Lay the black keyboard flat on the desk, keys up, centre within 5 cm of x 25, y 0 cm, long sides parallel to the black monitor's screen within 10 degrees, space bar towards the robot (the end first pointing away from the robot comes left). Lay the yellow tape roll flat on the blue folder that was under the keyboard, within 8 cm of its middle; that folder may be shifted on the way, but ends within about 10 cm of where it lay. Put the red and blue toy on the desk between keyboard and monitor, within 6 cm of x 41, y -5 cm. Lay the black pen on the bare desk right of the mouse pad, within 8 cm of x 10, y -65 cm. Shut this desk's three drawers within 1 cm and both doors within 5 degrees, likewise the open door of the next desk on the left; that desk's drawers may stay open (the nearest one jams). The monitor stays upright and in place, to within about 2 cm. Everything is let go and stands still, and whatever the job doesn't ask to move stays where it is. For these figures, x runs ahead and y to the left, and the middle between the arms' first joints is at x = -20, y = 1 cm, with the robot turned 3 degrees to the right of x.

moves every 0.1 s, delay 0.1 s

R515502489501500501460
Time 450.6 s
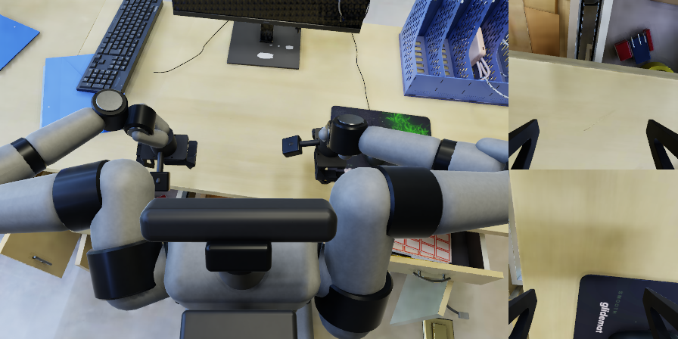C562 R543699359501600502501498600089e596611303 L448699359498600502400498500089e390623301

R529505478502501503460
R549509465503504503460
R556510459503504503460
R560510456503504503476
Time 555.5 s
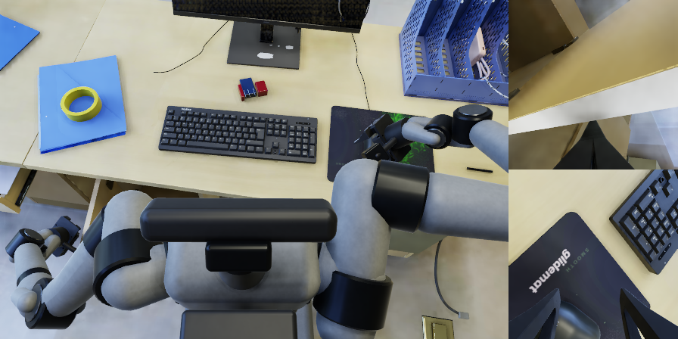C562 R565692366453587514441457569050e600602290 L361772340501591542440534427000e407676274

L512503495
L515503493e504502483
L517501497501500500500e504501482
L518501498502502501500
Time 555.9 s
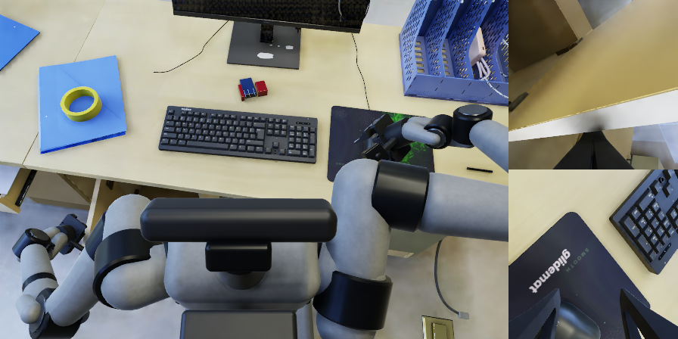C562 R565692366453587514441457569050e600602290 L366772340500591542440534428000e409678269

L527502500506505502500
L536501502509507503500
L544503503510509502500
L545503504510509502500
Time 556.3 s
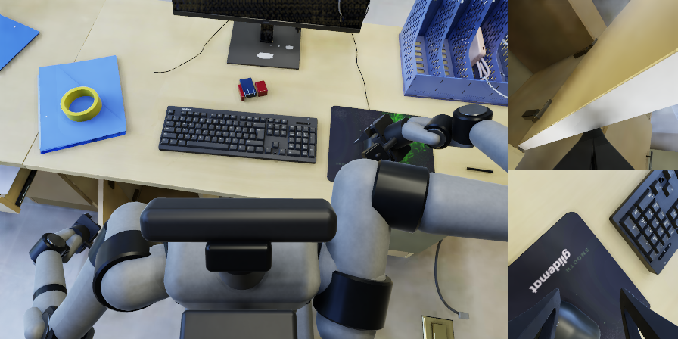C562 R565692366453587514441457569050e600602290 L377771343500586551433538436000e412680262

L544503506510508502500
L543503507509507502500
L542503511508505502500
L540502515508503502500
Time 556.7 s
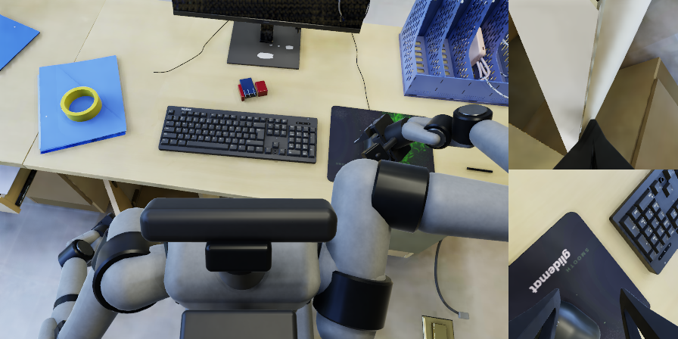C562 R565692366453587514441457569050e600602290 L393772347503578562425543450000e417682256

L538501521508502501500
L535501524507501501500e505505506
L529499529507499502500e502505511
L526495535508499502500
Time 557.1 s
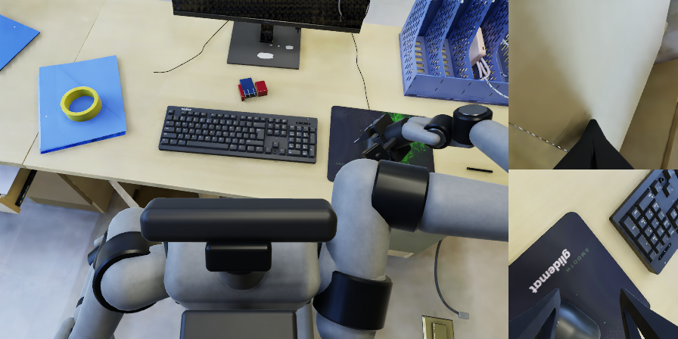C562 R565692366453587514441457569050e600602290 L409774354504572569423546456000e422685256

L522495537508498503500
L522496539508497502500
L518496538507497501500e503506526
L516497537507497501500e499504528
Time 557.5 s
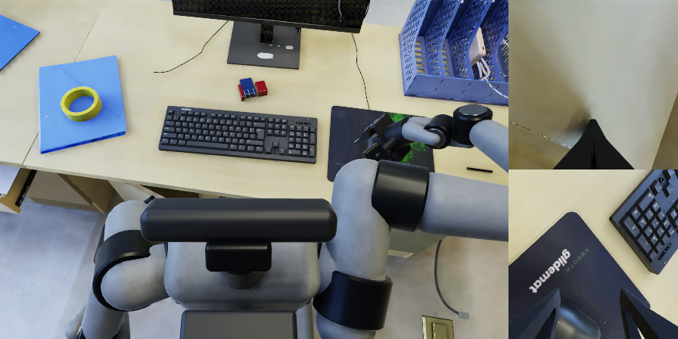C562 R565692366453587514441457569050e600602290 L420773368501564576422548460000e425688263

L508497529504498501500
L501497522502497501500
L500498517
L502499515e493497516
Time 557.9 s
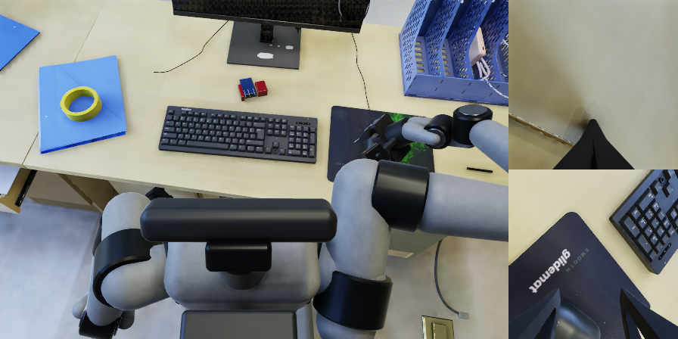C562 R565692366453587514441457569050e600602290 L423772378498561580423550460000e425690271

L500499509e491496512
L495498505
L492499500
L494500499
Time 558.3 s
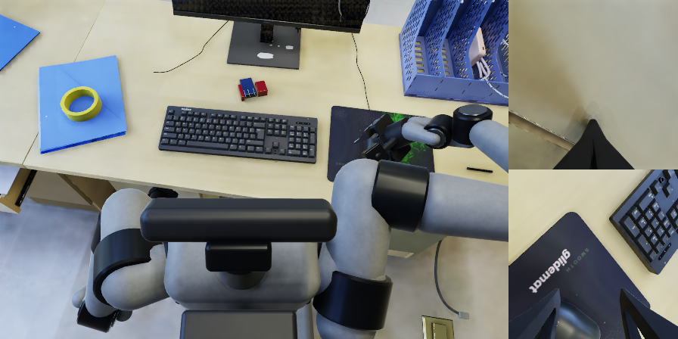C562 R565692366453587514441457569050e600602290 L426772381499560580423550461000e424689275

L494500499
L494500499
L495500499
L494500499
L494500499
L495500499
L495500499
L495500499
L495500499
L495500499
L497500499
hold
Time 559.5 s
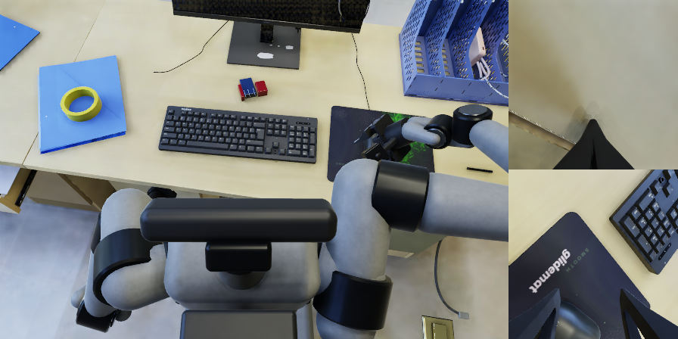C562 R565692366453587514441457569050e600602290 L424772381498560580423550460000e423689274

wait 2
L491493482
L482486464
L474485444499501501540
L476488435497501501540
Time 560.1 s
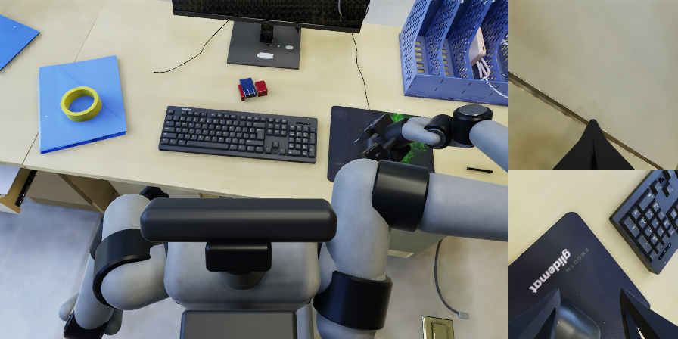C562 R565692366453587514441457569050e600602290 L418766375497558581423551461004e420685267

L484492444497502500540e477472461
L491494459499502499521e481476475
L498497479499502499508
L500498494
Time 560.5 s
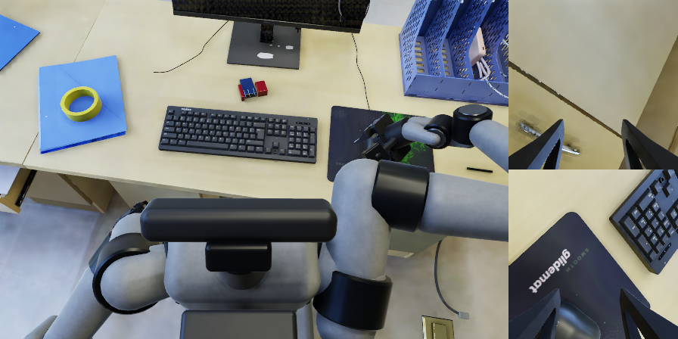C562 R565692366453587514441457569050e600602290 L411763356497561580423549459048e412677253

L504500499
L503500500
L503500500
L503500499
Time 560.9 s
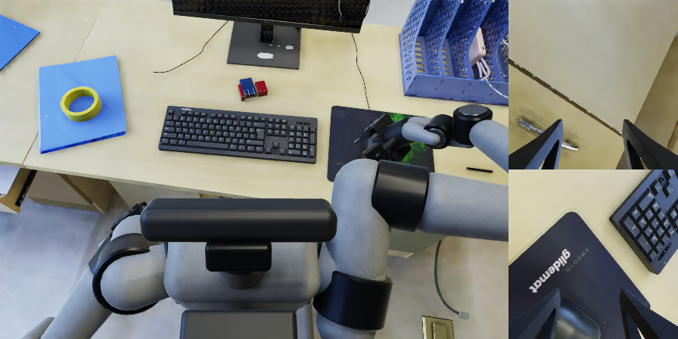C562 R565692366453587514441457569050e600602290 L410763356497561580423549460049e411676253

L503500499
L503500500
L503500499
L502500499
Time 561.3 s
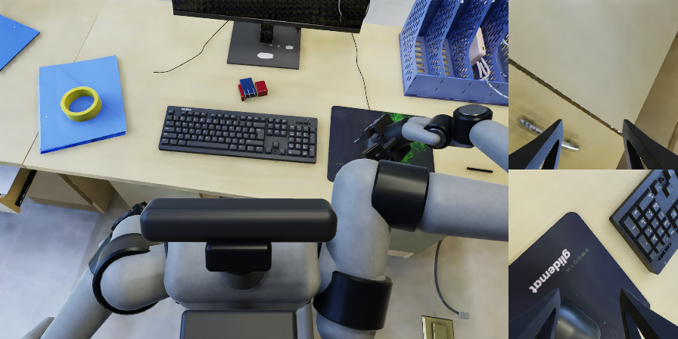C562 R565692366453587514441457569050e600602290 L410762356497560580423549460049e411676253

L503500499
L502500499
L503501499
L503501499
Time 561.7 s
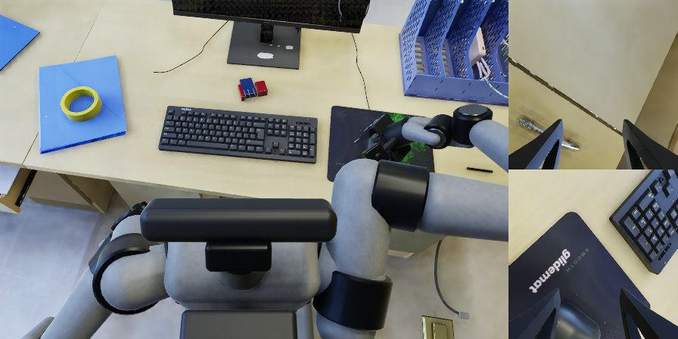C562 R565692366453587514441457569050e600602290 L410762356497560580423549460049e411676253

L503501499
L503501499
L503501499
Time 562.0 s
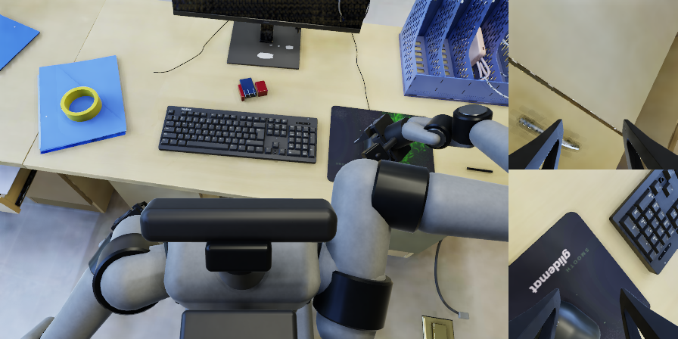C562 R565692366453587514441457569050e600602290 L410762356497560580423549460049e411676253

L502500499
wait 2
L501501499
L501501499
L501501498
done
